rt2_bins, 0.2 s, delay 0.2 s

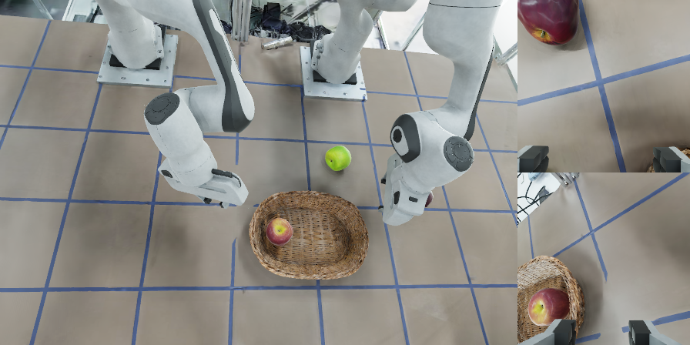R 599 -53 170, 33 33 -89, -32 -84 -43, 38. L 545 428 116, -3 0 -100, 97 -25 -3, 76. Camera 809 -25 847, -40 11 -91, 0 99 12

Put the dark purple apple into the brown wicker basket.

0 128 128 128 128 128 128 124 123 144 127 128 128 124 0
